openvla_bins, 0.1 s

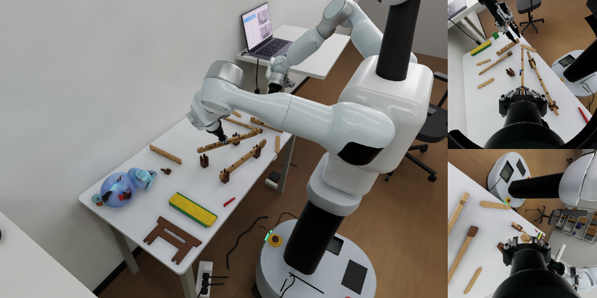R 197 -134 1340, -31 95 -6, 7 -4 -100, 47. L 10 -33 1269, 29 36 89, 45 77 -46, 10. Camera 962, 0 -74 -67

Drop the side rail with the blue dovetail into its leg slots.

133 125 131 132 130 129 147 126 125 132 127 127 123 0
